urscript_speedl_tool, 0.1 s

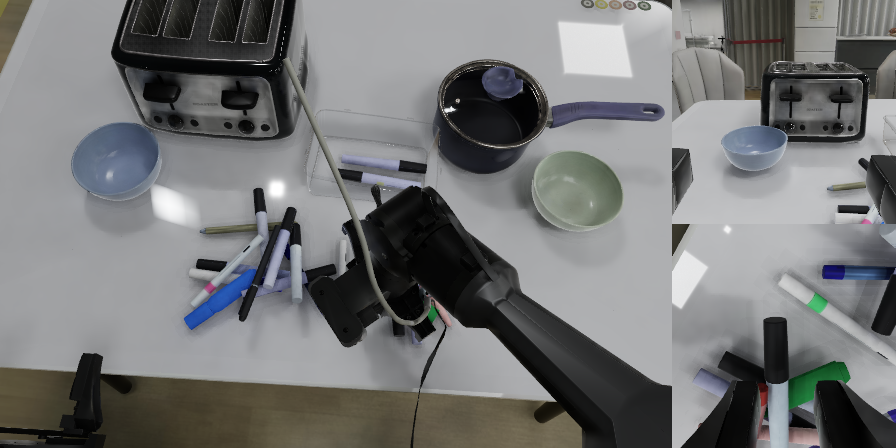R 52 598 181, -4 100 3, -54 -4 84, 25. L -296 499 79, 5 -4 100, 100 5 -5, 88. Camera 692, 0 91 42, 100 0 0

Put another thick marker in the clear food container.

speedl(in_tool([0.001, 0.003, -0.005, 0.00, 0.00, 0.00]), a=5) # right
rq_move(180) # right
speedl(in_tool([0.000, 0.000, 0.000, 0.00, 0.00, 0.00]), a=5) # left
rq_move(0) # left
